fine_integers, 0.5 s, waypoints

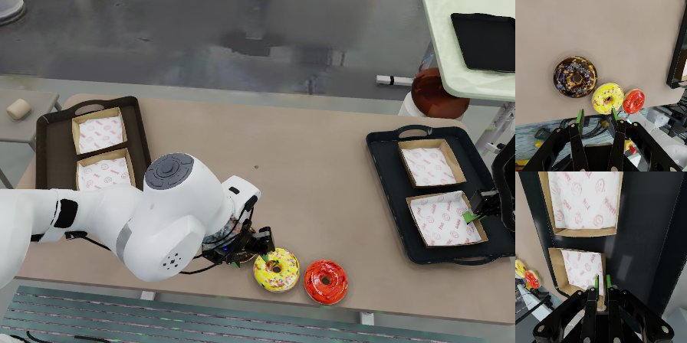R 422 -519 28, -8 40 -91, 18 -89 -41, 19. L 246 -17 72, 6 -32 -95, 18 -93 32, 56. Camera -72 -61 804, 60 6 -80, 10 -100 0
42202,-51940,2838,-27090,-2698,612,1857,24566,-1702,7188,28020,2651,495,5592

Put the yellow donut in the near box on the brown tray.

42348,-52661,5107,-27091,-2681,611,1865,24467,-3378,3488,28020,2650,495,5595
